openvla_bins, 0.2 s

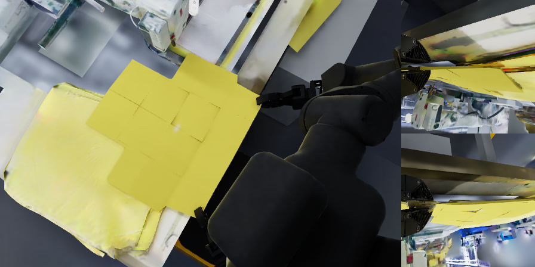R 208 -110 1117, -95 9 28, -30 -35 -89, 9. L -3 260 1047, -46 -76 46, -30 -36 -89, 10. Camera 1145, 0 -19 -98

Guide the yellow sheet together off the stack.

141 119 136 128 128 129 0 140 119 136 128 128 127 0
